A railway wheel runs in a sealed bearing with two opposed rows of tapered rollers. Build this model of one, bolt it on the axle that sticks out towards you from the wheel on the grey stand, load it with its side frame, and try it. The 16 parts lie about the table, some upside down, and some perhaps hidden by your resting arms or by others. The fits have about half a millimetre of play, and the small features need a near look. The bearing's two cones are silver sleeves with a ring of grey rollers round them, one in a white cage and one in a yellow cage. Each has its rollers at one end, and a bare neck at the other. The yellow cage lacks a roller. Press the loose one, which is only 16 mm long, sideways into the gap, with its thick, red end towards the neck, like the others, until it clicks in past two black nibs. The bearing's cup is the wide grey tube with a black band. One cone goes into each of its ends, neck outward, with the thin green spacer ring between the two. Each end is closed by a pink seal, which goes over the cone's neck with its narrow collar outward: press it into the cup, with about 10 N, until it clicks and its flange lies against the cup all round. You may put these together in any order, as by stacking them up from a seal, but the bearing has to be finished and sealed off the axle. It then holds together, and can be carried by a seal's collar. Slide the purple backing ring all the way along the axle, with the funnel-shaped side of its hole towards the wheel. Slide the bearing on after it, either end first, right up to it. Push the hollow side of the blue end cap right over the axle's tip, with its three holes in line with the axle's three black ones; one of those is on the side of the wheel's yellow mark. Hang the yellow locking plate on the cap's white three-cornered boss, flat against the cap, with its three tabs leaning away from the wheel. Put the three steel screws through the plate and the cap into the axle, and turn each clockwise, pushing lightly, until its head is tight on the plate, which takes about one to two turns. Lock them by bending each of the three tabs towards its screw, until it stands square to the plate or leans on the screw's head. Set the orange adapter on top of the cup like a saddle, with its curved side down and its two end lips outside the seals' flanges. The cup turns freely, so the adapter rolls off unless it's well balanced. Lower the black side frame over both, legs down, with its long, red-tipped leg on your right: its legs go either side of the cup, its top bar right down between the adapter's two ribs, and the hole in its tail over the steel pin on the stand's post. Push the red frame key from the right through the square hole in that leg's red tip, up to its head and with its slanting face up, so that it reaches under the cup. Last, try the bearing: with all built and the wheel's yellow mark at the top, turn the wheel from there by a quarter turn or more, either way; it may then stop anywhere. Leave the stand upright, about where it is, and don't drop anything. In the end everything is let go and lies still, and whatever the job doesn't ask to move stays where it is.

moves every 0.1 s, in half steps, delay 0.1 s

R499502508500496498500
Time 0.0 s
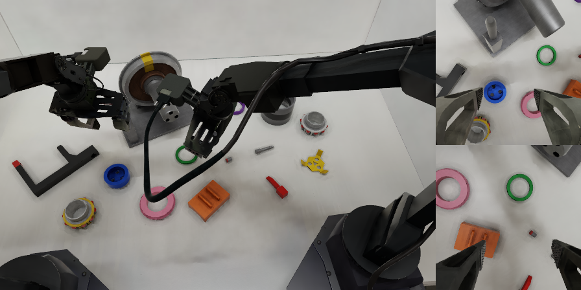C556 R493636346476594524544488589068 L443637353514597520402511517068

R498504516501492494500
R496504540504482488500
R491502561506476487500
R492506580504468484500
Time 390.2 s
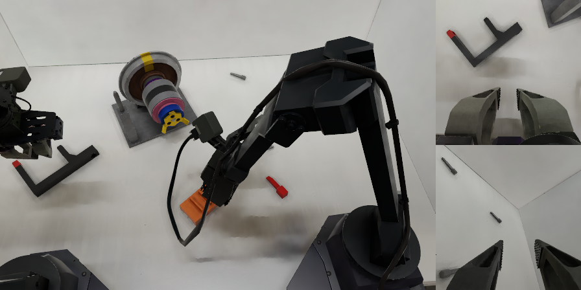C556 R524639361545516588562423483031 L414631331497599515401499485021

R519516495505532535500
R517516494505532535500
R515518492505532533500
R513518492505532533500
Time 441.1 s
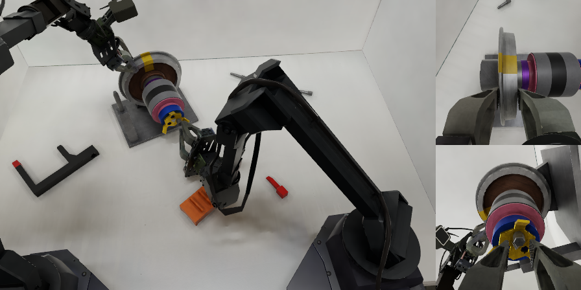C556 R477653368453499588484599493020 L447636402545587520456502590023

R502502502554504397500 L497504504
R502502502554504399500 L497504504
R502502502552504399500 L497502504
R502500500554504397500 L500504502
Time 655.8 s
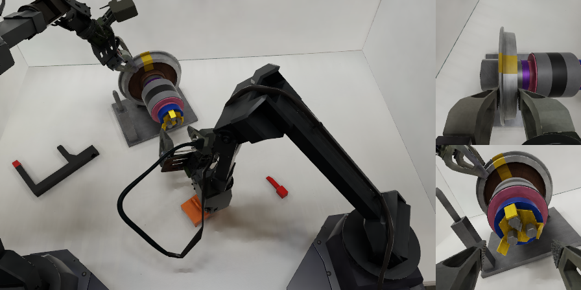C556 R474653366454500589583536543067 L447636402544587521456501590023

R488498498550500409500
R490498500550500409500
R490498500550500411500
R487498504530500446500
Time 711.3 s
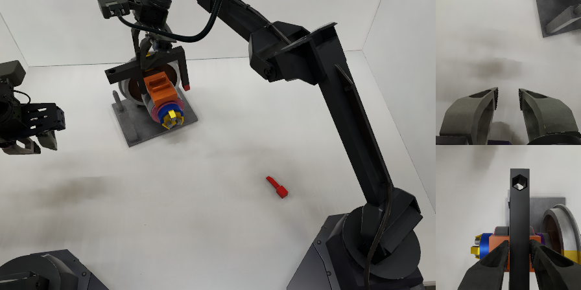C556 R457619385459589478456502590020 L416629334500598519403504477027

R495482495 L488506488495512505500
R499484496 L489506490495510505500
R500484498 L491506491495510503500
R502484500 L493504493495508503500
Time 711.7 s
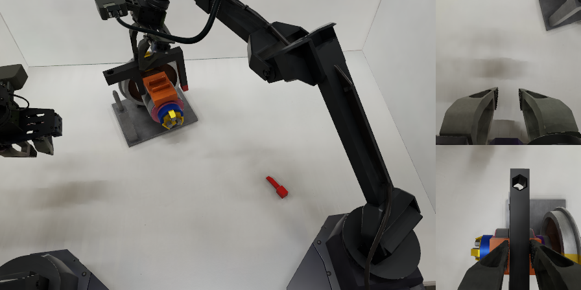C556 R456618384459589478455501589020 L414630332498599517401501484027

R502490500 L495502495
R500494500
hold
hold
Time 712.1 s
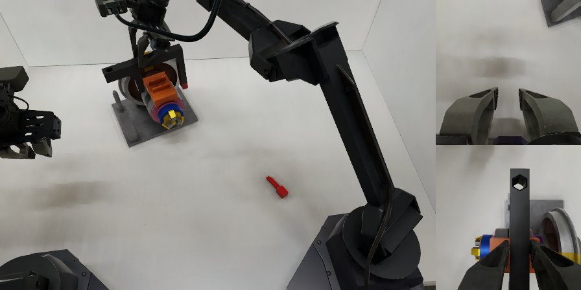C556 R456617384459589479455500589020 L413630331498599515401500486027

hold
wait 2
R498508500
R496512499
R496524497498500500490
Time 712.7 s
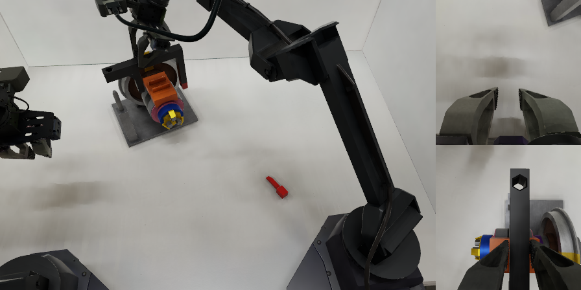C556 R456617384459589479455500589020 L413630331497599515401499486027

R495528495
R495528495
R494520497
R495522495
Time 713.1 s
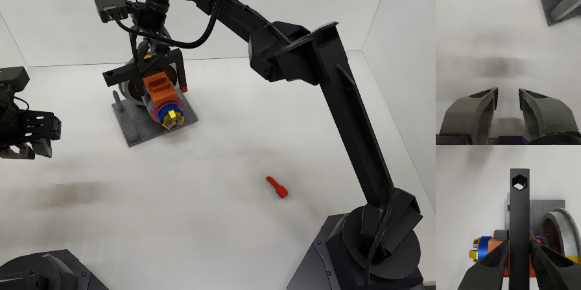C556 R456620384458588479455500589020 L413630331497599515401499486027

R497524495
R498524498
R498520498
R500516498
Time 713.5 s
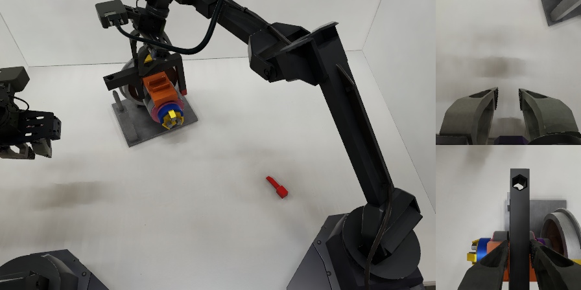C556 R455623384459588479455500589020 L413630331497599515401499486027

R499514496
R498508498
R498506498
R498506498
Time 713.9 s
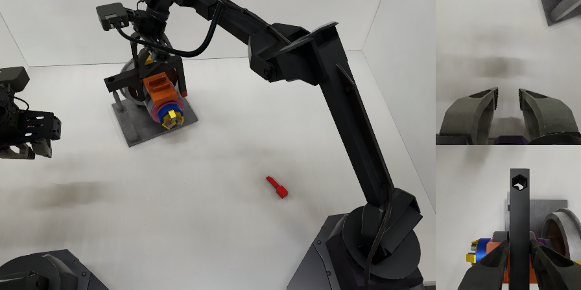C556 R455624383458588478455500589020 L413630331497599515401499486027

R498504498
R498504498
R498504498
R500504500
R502504500
R502504500
R502506500
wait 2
R502504500
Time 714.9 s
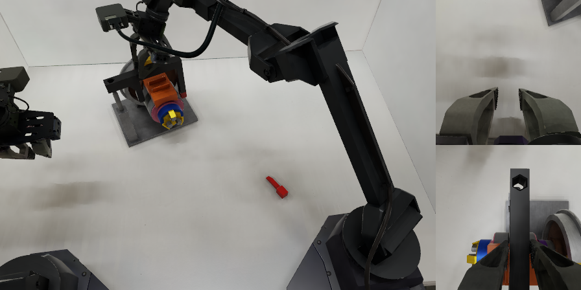C556 R455625383459588478454501589020 L413630331497599515401499486027

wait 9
R500500502
R498502502
R500504502500498500490
R498504502
R499506504
R498506502
R497506504
R498506502
R498508502
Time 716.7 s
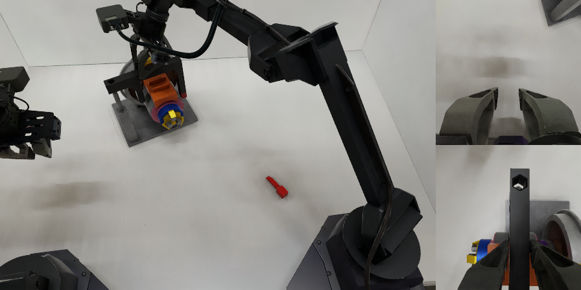C556 R455625383459588478454501589020 L413630331497599515401499486027

R500508502
R498510502
R500514502
R500522500
